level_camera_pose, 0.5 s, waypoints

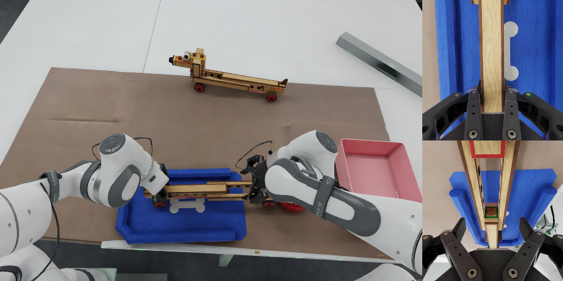R 124 849 329, -48 88 1, -1 1 -100, 87. L -133 903 328, 29 96 -1, 0 -1 -100, 32. Camera 975, 2 86 51, 100 -2 0
R531712332452588501499501400087 L467726332529596499500499400032

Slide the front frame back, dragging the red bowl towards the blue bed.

R527722333452588500500500400088 L467725332529596500501499400000
